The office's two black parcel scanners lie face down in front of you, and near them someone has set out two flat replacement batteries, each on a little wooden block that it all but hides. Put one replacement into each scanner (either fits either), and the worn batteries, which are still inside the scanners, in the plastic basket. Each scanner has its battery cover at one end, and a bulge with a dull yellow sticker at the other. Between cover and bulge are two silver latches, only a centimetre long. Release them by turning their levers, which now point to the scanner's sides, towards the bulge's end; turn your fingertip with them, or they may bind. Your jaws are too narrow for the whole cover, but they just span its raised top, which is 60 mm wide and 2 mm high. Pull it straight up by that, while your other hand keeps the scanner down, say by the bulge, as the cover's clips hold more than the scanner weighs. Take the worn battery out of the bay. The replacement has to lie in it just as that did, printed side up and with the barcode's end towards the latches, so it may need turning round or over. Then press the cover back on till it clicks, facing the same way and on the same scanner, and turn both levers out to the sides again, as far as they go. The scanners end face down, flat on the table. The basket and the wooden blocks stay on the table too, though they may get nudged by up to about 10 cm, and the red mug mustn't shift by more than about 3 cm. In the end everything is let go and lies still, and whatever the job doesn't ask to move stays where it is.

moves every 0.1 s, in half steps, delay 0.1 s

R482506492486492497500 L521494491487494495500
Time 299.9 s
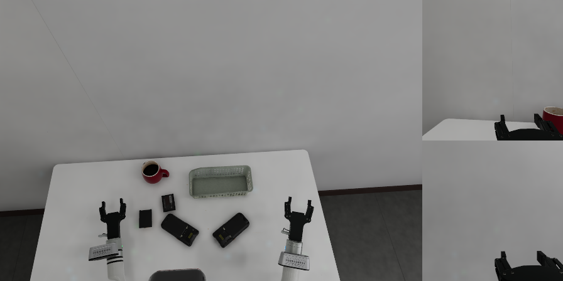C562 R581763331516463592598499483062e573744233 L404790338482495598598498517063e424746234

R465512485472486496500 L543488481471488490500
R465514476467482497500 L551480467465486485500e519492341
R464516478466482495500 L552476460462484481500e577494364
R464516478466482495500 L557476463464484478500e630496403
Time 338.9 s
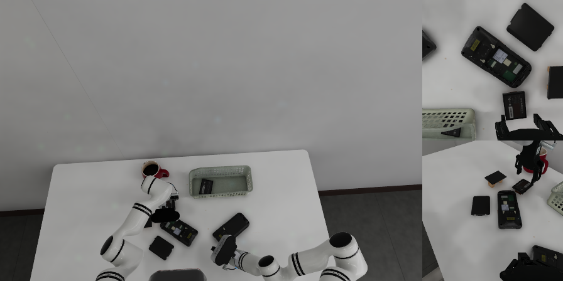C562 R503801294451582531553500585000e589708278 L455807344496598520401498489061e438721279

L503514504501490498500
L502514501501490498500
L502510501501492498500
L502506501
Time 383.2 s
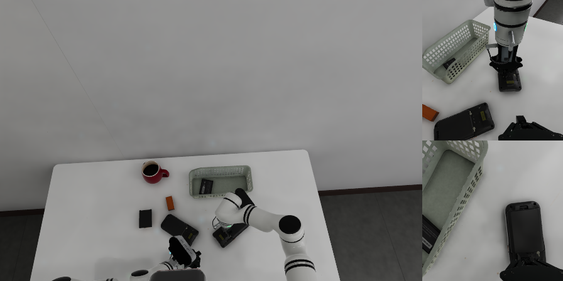C562 R515815315499600500555500417000e555707289 L490801290545582536563500422000e401728252

hold
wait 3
R510498506501498498540 L523508520
R518496508500496500540 L546514537
R520496509500496500540 L548510534
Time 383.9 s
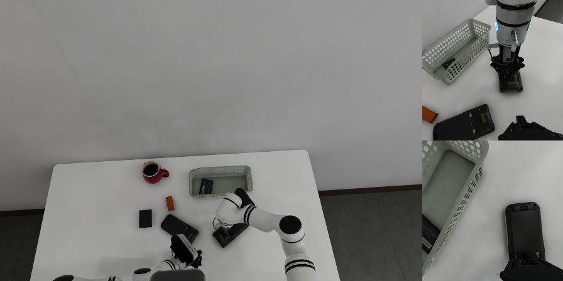C562 R516814315500600500557500418020e556707289 L493802292544582536563500422000e404729254

R519496506500498500532 L549510532
R518494505500496500519 L554514539
R519496506500498500508 L558512540
R519496506498498499500 L555512533
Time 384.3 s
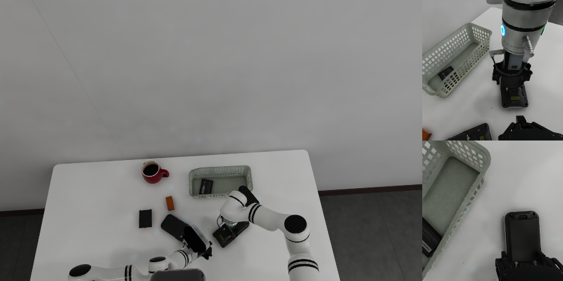C562 R520814317500600501559501420060e559706289 L502805300544582536563500422000e413732261

R518496505 L547512531
R515496506500500500500 L540510527
R514496503 L534508521e532492525
R508498502 L521502512e519492520
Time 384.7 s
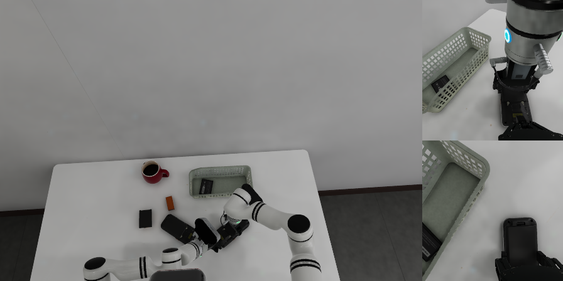C562 R523813318500600500561500421061e561706289 L511808307544582536563500422000e422732266

R510498503500498500500 L510508506
R511498504 L507516504
R513496505500498500500 L507516504
R510496503 L509512505
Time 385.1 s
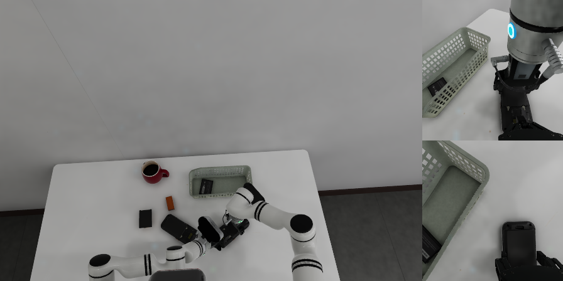C562 R525812318501600500562500422061e562705289 L513810308545582536563500422000e424732267

R510498503 L507512504
R506500501 L505510503
L503510502
L502508501e504494509
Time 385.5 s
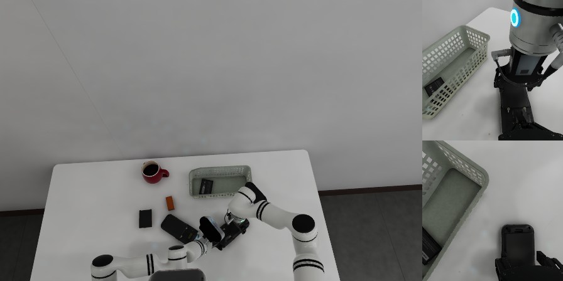C562 R527812319501600501563500422061e563705289 L514813308545582536563500422000e426732267

L500508500e501492510
L498504503
L495504502
L495504502
